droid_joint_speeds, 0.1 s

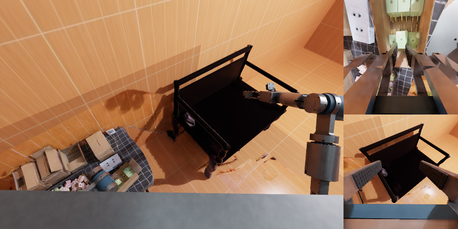R joints 121 -75 -84 -94 18 77 -5, 639 -398 468, 76 1 -65, 0 -100 -1, 93. L joints -74 -86 127 -93 16 77 1, 291 332 75, 12 12 -99, -65 -74 -17, 21. Torso joints 80. Base. Camera 54 1 1048, 61 1 -79, 1 -100 0

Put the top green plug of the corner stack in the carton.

[0.00, 0.00, 0.00, 0.00, 0.00, 0.00, 0.00, 0.01, 0.03, -0.01, 0.02, -0.01, 0.03, 0.00, -0.02, 1.00, 0.000, 0.000, 0.000, 0.00]
